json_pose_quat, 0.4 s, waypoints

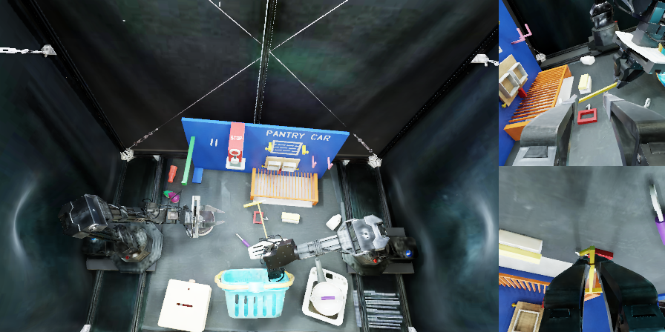R 32 -57 63, 50 -5 -87, -20 97 -17, 4. L 82 123 183, 1 -100 -5, -96 1 -27, 25. Camera -231 66 1244, 45 -4 -89, 1 -100 5
{"right": {"position": [0.032, -0.057, 0.063], "rotation": [0.251, -0.119, 0.959, -0.058], "gripper": 0.004}, "left": {"position": [0.082, 0.123, 0.183], "rotation": [0.414, 0.439, -0.577, 0.551], "gripper": 0.025}}

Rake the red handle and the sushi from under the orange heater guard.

{"right": {"position": [0.046, -0.042, 0.098], "rotation": [0.280, -0.271, 0.916, -0.091], "gripper": 0.000}, "left": {"position": [0.081, 0.123, 0.183], "rotation": [0.416, 0.441, -0.576, 0.548], "gripper": 0.026}}
